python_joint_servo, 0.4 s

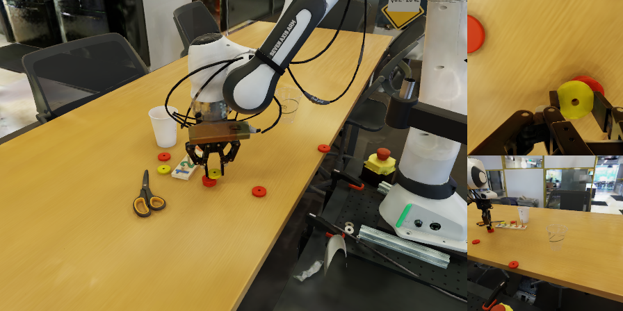R joints 4 11 19 -135 -8 144 79, 468 198 40, -1 -2 -100, 77 64 -2, 37. Camera 29 830 587, 43 -72 -54, -86 -52 0
arm.servo_j([0.064, 0.189, 0.335, -2.356, -0.144, 2.518, 1.379])
arm.gripper.move(0.037)

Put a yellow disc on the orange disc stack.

arm.servo_j([0.063, 0.225, 0.330, -2.331, -0.148, 2.550, 1.377])
arm.gripper.move(0.026)
